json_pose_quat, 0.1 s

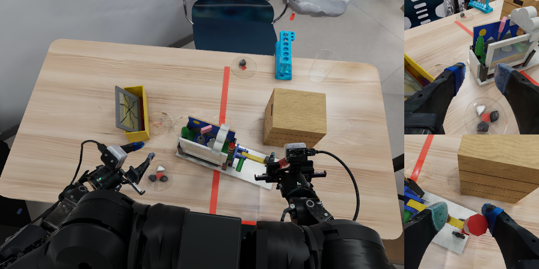R 259 -153 149, 81 12 -57, 17 -98 4, 39. L 221 195 170, 77 -58 -26, -61 -80 -1, 33. Camera -6 22 863, 38 5 -92, 13 -99 0
{"right": {"position": [0.259, -0.153, 0.149], "rotation": [0.023, -0.881, -0.086, -0.464], "gripper": 0.039}, "left": {"position": [0.221, 0.195, 0.170], "rotation": [0.191, 0.752, -0.256, 0.577], "gripper": 0.033}}

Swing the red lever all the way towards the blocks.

{"right": {"position": [0.256, -0.129, 0.146], "rotation": [0.041, -0.882, -0.093, -0.461], "gripper": 0.038}, "left": {"position": [0.221, 0.195, 0.169], "gripper": 0.034}}
